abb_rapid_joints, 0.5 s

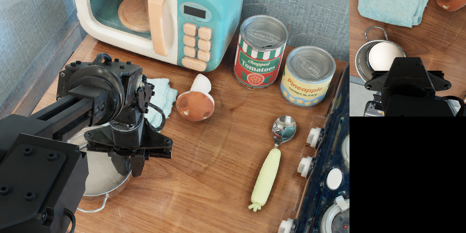R joints 11 12 28 2 51 -10, 286 60 49, -2 1 -100, 33 -94 -1, 9. Camera 19 -124 614, 51 24 -82, 42 -91 0
MoveAbsJ [11.4,12.0,28.0,1.6,50.7,-9.6], vmax, fine, tool0;
g_MoveTo 9.1;

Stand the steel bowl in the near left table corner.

MoveAbsJ [22.3,15.7,26.8,1.7,47.3,-15.5], vmax, fine, tool0;
g_MoveTo 0.0;
